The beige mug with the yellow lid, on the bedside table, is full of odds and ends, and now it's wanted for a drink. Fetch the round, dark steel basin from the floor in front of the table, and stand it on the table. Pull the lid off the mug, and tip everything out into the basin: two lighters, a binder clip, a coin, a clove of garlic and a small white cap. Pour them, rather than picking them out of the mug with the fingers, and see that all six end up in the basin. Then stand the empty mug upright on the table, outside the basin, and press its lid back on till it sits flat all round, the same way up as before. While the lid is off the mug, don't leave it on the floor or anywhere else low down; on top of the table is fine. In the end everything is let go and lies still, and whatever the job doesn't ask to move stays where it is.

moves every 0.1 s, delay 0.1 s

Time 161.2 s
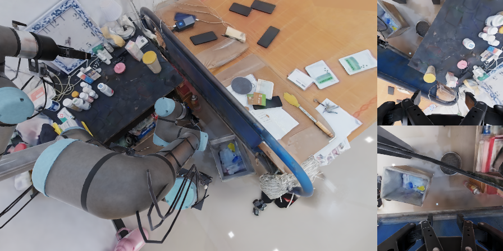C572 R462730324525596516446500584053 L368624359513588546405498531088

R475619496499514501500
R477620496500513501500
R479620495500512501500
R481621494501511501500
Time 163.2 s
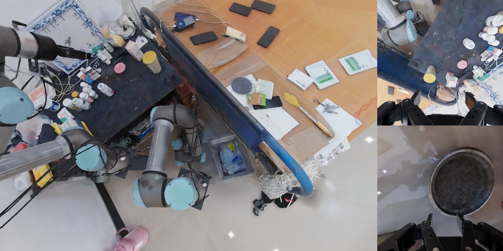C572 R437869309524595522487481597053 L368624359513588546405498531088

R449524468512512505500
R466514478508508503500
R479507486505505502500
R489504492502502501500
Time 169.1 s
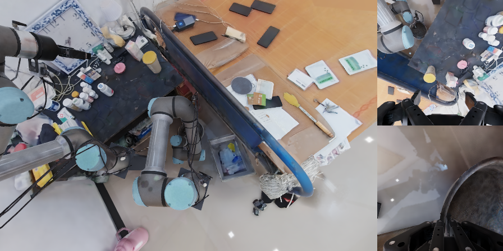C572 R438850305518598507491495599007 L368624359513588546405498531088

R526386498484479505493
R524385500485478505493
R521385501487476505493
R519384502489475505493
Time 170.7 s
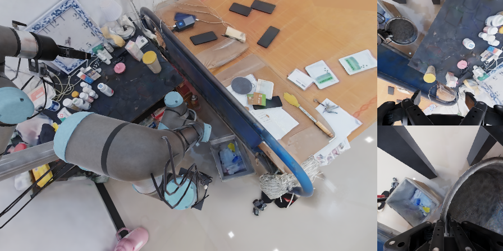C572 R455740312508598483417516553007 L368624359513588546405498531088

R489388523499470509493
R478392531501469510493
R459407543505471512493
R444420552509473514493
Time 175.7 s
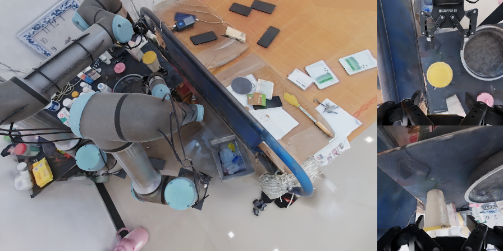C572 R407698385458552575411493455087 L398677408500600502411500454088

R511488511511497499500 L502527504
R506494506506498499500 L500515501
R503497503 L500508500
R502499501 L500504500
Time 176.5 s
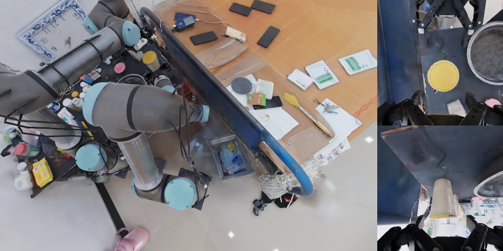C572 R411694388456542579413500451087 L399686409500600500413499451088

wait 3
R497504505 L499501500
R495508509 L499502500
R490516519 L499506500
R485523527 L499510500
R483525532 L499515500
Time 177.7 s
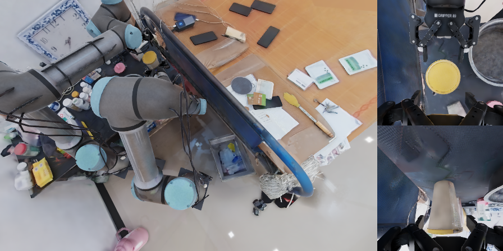C572 R406702398456542579413500451087 L399691409500600500413499451088

R486514524 L499513500
R489509517 L499508500
R493506510 L499505500
R495503506 L500503501
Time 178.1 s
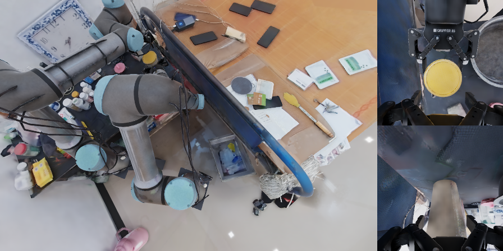C572 R403705404456542579413500451087 L398694409500600500413499451088

R497502503
R498501501
hold
R499500500500500500460
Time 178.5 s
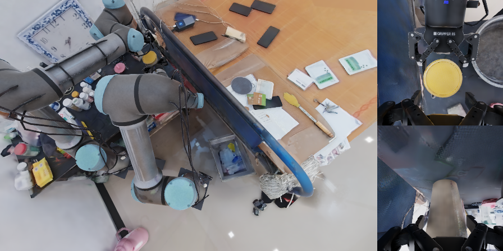C572 R402706405456542579413500451087 L398695409500600499413499451088

R499500500500500500460
R500499500500500500460
hold
R500500500500500500460
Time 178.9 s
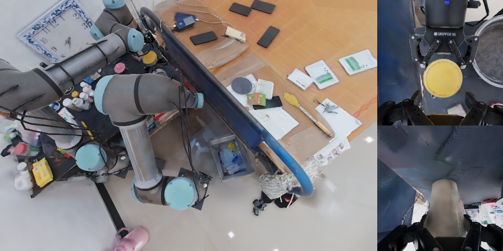C572 R402706405456542579413500451074 L398695409500600499413499451088

R500500500500500500460
R500500500500500500460
R500500500500500500460 L500505498
L501512497
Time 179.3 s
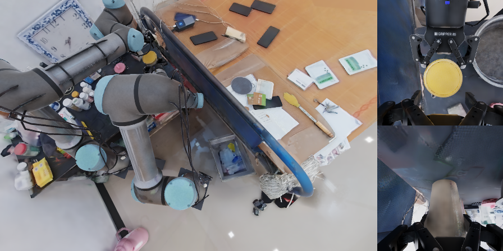C572 R402706405456542579413500451073 L398694410500600500413499451088

L504517492
L506522487
L509518483
L510514480
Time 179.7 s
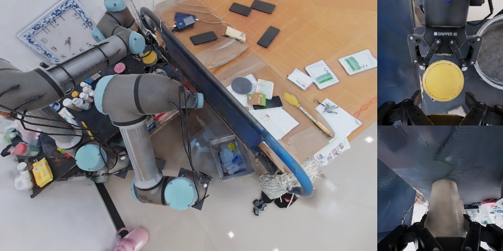C572 R402706405456542579413500451073 L399697408500600500413500451088

L510509481
L509505483
L506502488
L504501492
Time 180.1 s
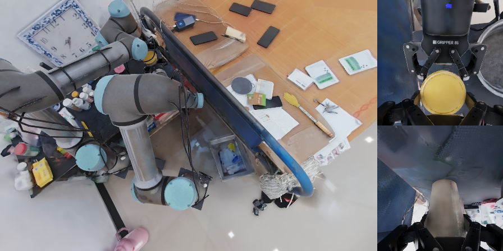C572 R402706405456542579413500451073 L401700404500600499413499451088

L502500495
L501500497
L501500498
hold
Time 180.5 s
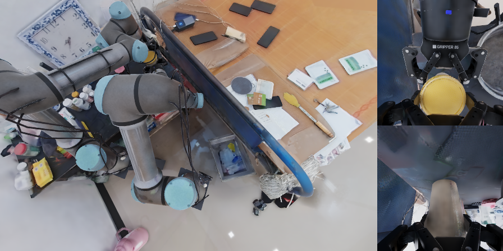C572 R402706405456542579413500451073 L402701403500600499413499451088

L500499499500500500460
L500499500500500500460
L500499500500500500460
hold
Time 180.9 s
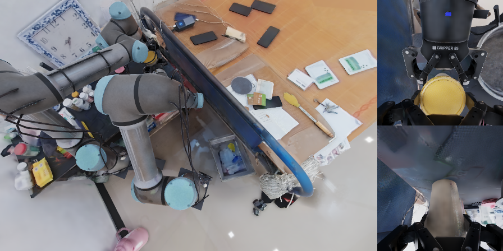C572 R402706405456542579413500451073 L402701402500600500413500451085

L500500500500500500460
L500500500500500500460
L499498501500500500460
L499497501
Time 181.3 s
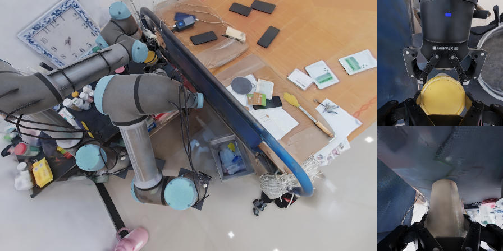C572 R402706405456542579413500451073 L402700402500600500413500451082

L499491501
L499485501
L500479501
L500474501
L500479501
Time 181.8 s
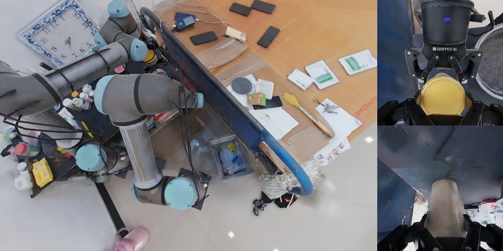C572 R402706405456542579413500451073 L402698402499600499413499451082

L500485501
L500491501
L500495501
L500498501
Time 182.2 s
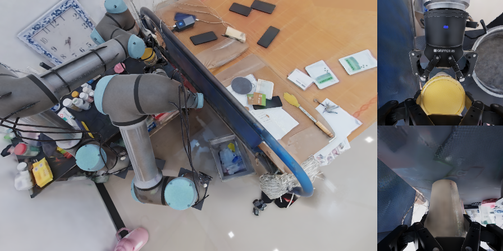C572 R402706405456542579413500451073 L402694402499600499413499451082

hold
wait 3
L500496502
L498491503
R500492500 L495475508
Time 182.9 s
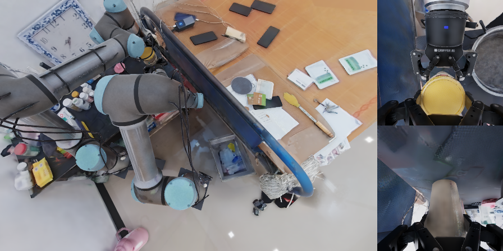C572 R402706405456542579413500451073 L402693403500600500413500451082

R500485500 L492461513
R494474494503495494490 L486445524
R488465487507491489490 L481433534
R476471477513482479490 L477434541
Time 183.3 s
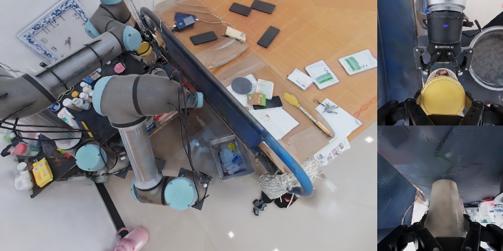C572 R401703405456542579413502450073 L400685406500600500413500451082

R465480468519475471490 L475439544
R457489463523469466490 L478454538
R452494461527465462490 L482466530
R450497461529464461490 L488479520
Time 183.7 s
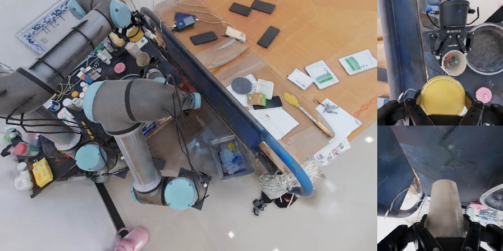C572 R394698398450542576426526438073 L395670416500600500413500451082

R450498463530464460490 L493488512
R453500467532465460490 L496495506
R457502470533466459490 L498498503
R463505476535468459490
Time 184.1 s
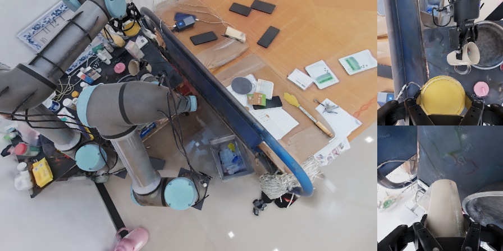C572 R383698390442542570461562432073 L393665420500600500413500451082

R467508480536470459490
R472510484537473460490
R475512486537475462490
R479510487535478466490
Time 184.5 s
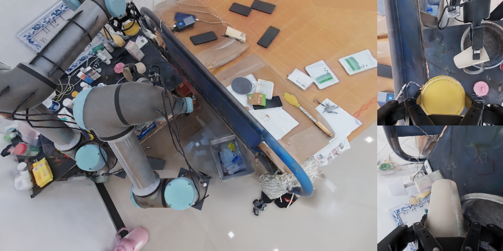C572 R375699385439541567502586450073 L392665420500600500413500451082

R481509488532481470490
R484507488530484474490
R485505489528486477490
R488504488526487479490
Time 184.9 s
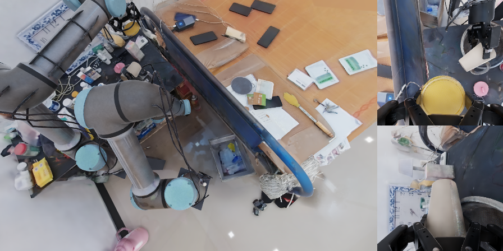C572 R371701382438538568532592478073 L392666420500600500413500451082

R489503488525488480490
R491501487524489481490
R492500487524490482490
R494499486524491484490
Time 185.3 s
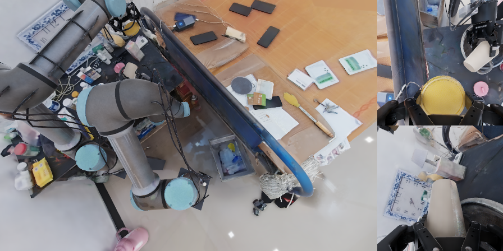C572 R368702379437534570548587502073 L392666420500600500413500451082

R495498486523491484490
R495497486524492485490
R495496486524492485490
R495494486525492485490
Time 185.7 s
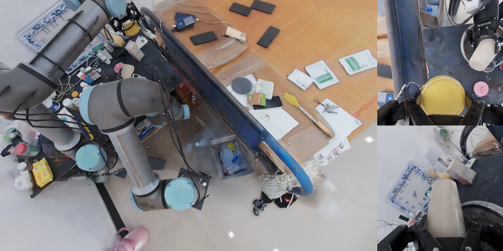C572 R367701376436528571559578522073 L392666420500600500413500451082

R495492486527493484490
R494489486529494484490
R494486486530494484490
R494485486531495484490
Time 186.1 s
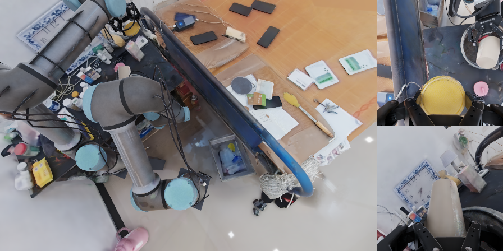C572 R366699373435520573566563541073 L392666420500600500413500451082

R494483487531495484490
R494485489528495486490
R495487491524496489490
R496491493516497492490
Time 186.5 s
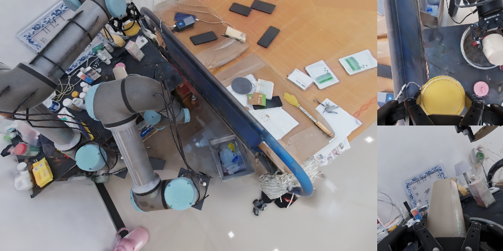C572 R365696370434510574570542557073 L392666420500600500413500451082

R497495495510498495490
R498497497505499497490
R499499498503499499490
hold
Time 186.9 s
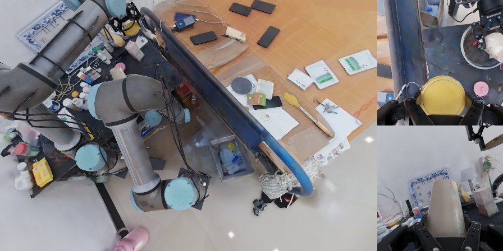C572 R364694369433506574571532563073 L392666420500600500413500451082

hold
hold
hold
hold
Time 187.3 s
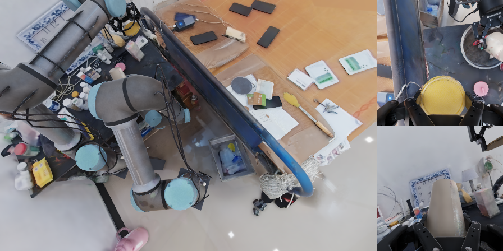C572 R364694369432505573571531564073 L392666420500600500413500451082

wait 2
R501500501497501502490
R502500502495502505490
R504500505487504512490
R506499507481506518490
R509498509473508526490
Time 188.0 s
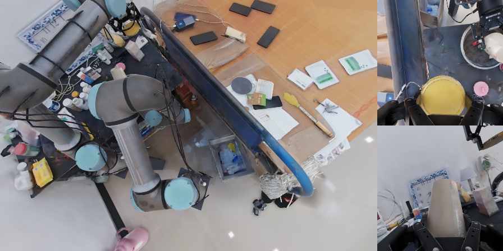C572 R365694370433505574570537561073 L392666420500600500413500451082

R511498511467509531490
R512498513463510535490
R513498514460511538490
R515499515459512539490
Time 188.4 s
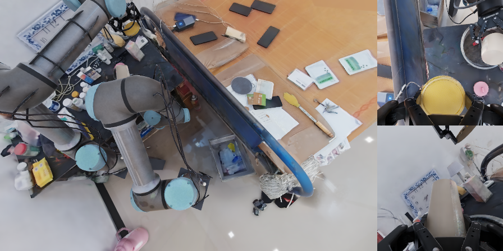C572 R367694372437509577562566543073 L392666420500600500413500451082

R517499516459513540490
R519500518460514541490
R521500519460515542490
R523501521461516542490
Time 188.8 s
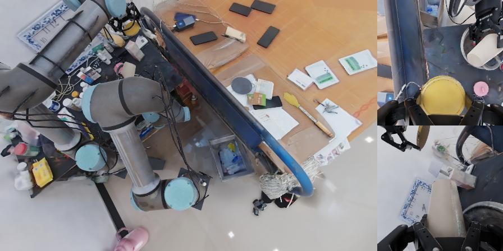C572 R371694376440516579538592510073 L392666420500600500413500451082

R524501523462517542490
R527502525463518542490
R528503526464519543490
R531503529465520543490
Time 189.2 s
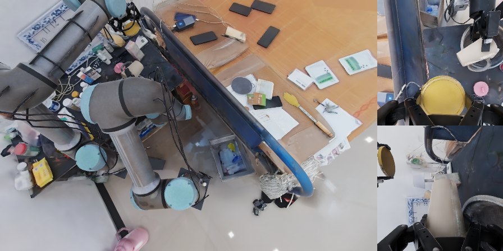C572 R377695382445522580503597475073 L392666420500600500413500451082

R533504530465521543490
R535504532466522543490
R536505533466523543490
R537505534466524542490
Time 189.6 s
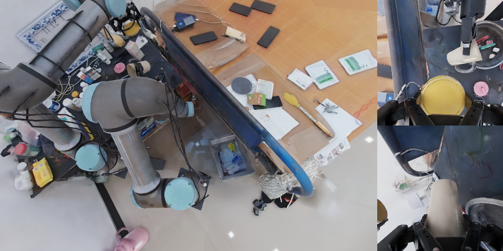C572 R384696389450528582465580451073 L392666420500600500413500451082

R537504535466524542490
R537501534466524542490
R537499534466524543490
R534502530469521540490
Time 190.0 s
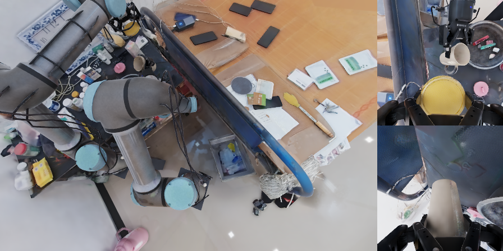C572 R393698397455535582432545443073 L392666420500600500413500451082

R530507527471519538490
R522517519479513528490
R514526512486509519490
R508526507492505510490
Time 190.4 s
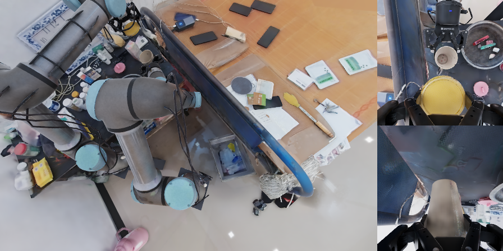C572 R400699404456541580415508449073 L392666420500600500413500451082

R504525503496503505490
R501516501
R500510501
R500505500
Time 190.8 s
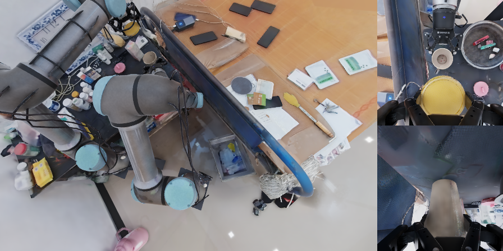C572 R402705405456542579413500451073 L392666420500600500413500451082

R500503500
hold
hold
hold
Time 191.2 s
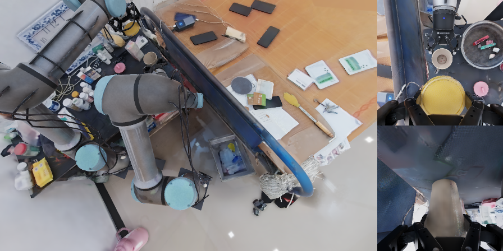C572 R402706405456542579412500452073 L392666420500600500413500451082

hold
R500500500500500500514 L500503500
R500500500500500500514 L500506500
R502498495500500500514 L500514501
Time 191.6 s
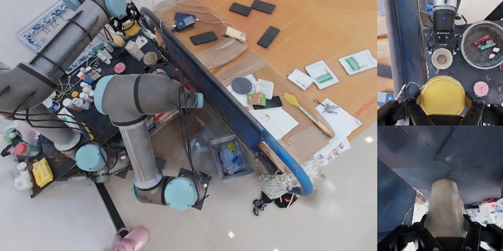C572 R402706405456542579412500452073 L392666420500600500413500451082

R505495491500500500514 L499523501
R511487478500500500513 L499534501
R518479468 L498543502
R522473459 L498544502
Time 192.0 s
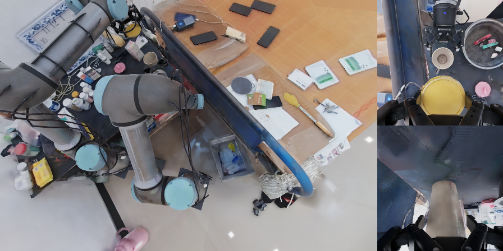C572 R403705403456542579412500452087 L393670420500600500413500451082

R525470453 L497543502
R522473458 L498536501
R519477465 L498528501
R513484476 L498520500
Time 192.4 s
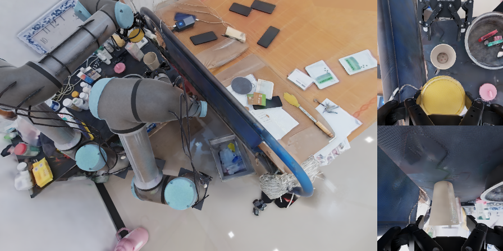C572 R408699393456542579412500452087 L392679421500600500413500451082

R508489485 L499513500
R504494492 L499508500
R502496496 L499505500
R501497498 L499504500
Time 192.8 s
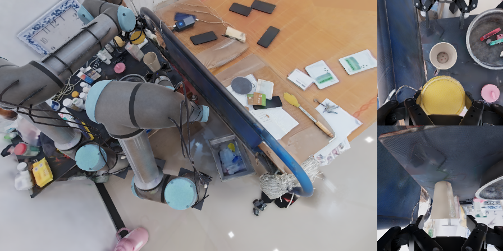C572 R411696389456542579412500452087 L392682421500600500413500451082

R501498498 L499503499
R500498499 L499503499
L499502499
hold
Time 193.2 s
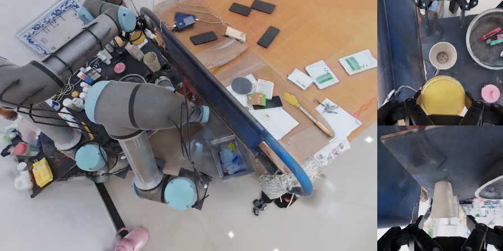C572 R411696388456542579412500452087 L392683421500600500413500451082

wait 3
L503502495
L506504490
L514511475
L522515462
